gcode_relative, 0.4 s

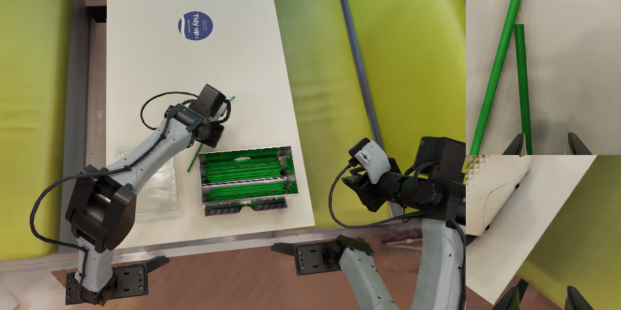R 186 -311 211, 40 30 -87, 58 -81 -1, 26. L 390 3 37, 25 -19 -95, -53 -85 3, 23. Camera 89 4 833, 27 -8 -96, -11 -99 5

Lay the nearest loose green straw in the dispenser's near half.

T1 G91 G1 X0.0 Y0.0 Z0.0 A0.0 B0.0 C0.0 S26.1
T2 G91 G1 X0.2 Y-0.3 Z0.1 A0.1 B0.0 C0.2 S23.0
